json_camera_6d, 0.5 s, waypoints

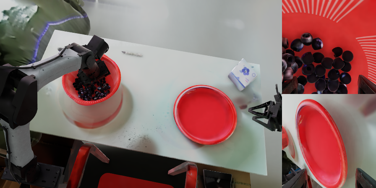R 434 77 820, -69 -6 72, 55 60 58, 56. L -188 -68 928, 2 23 97, 87 -48 10, 69. Camera 857, 2 -43 -90
{"right": {"position": [0.434, 0.077, 0.820], "rotation": [0.469, -0.796, 0.382, 0.548, 0.602, 0.581], "gripper": 0.056}, "left": {"position": [-0.188, -0.068, 0.928], "rotation": [-0.493, -0.845, 0.208, 0.870, -0.484, 0.097], "gripper": 0.069}}

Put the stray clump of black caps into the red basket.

{"right": {"position": [0.434, 0.077, 0.819], "rotation": [0.471, -0.793, 0.387, 0.545, 0.606, 0.580], "gripper": 0.057}, "left": {"position": [-0.206, -0.116, 0.828], "rotation": [-0.505, -0.846, 0.168, 0.861, -0.507, 0.039], "gripper": 0.070}}
